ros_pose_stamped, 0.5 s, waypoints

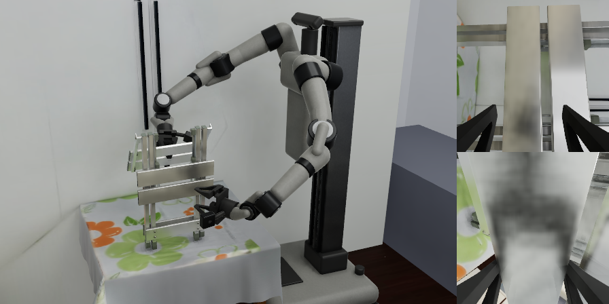R 541 59 282, 13 77 -62, 0 63 78, 55. L 500 268 224, 63 -77 9, 0 12 99, 60. Camera 935 1688 919, -33 -88 -34, -94 35 0
right_pose: {position: {x: 0.5407, y: 0.0587, z: 0.2822}, orientation: {x: 0.029, y: 0.901, z: 0.429, w: 0.060}}
right_gripper: {position: 0.0552}
left_pose: {position: {x: 0.5001, y: 0.2681, z: 0.2245}, orientation: {x: 0.626, y: 0.251, z: 0.222, w: 0.704}}
left_gripper: {position: 0.0601}

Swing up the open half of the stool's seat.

right_pose: {position: {x: 0.5438, y: 0.0705, z: 0.2826}, orientation: {x: 0.030, y: 0.886, z: 0.459, w: 0.063}}
right_gripper: {position: 0.0141}
left_pose: {position: {x: 0.5037, y: 0.2638, z: 0.2256}, orientation: {x: 0.627, y: 0.246, z: 0.226, w: 0.704}}
left_gripper: {position: 0.0612}
